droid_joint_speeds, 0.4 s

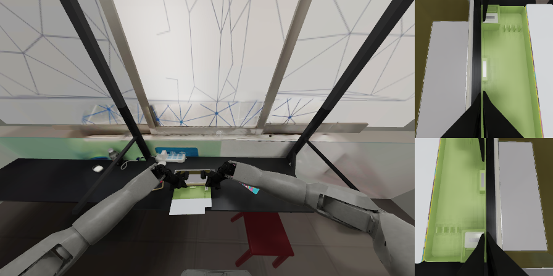R joints -53 -33 84 87 -27 -29 40, 525 66 39, -4 59 -81, 100 4 -1, 3. L joints 21 50 -40 -92 4 16 64, 520 203 39, 1 -60 -80, -100 -3 0, 3. Torso joints -310. Base. Camera 154 60 746, 77 1 -64, 1 -100 0

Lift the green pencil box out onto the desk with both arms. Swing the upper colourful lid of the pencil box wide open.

[0.00, 0.01, 0.00, 0.00, 0.02, 0.00, 0.05, 0.80, -0.01, -0.01, 0.01, 0.01, -0.03, 0.00, 0.00, 0.88, 0.000, 0.000, 0.000, 0.000]
